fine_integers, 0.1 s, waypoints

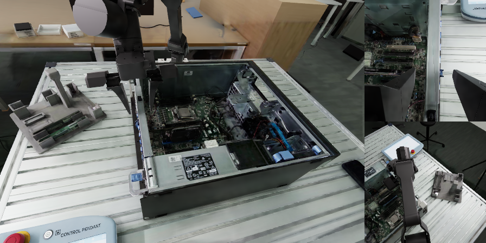R 475 152 187, 31 40 -86, 68 -73 -9, 45. Camera 710 349 483, -63 -24 -74, -47 87 13
47545,15186,18704,-26108,-9994,-6532,4519

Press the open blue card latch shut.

47473,15504,16278,-26471,-9987,-4780,4536
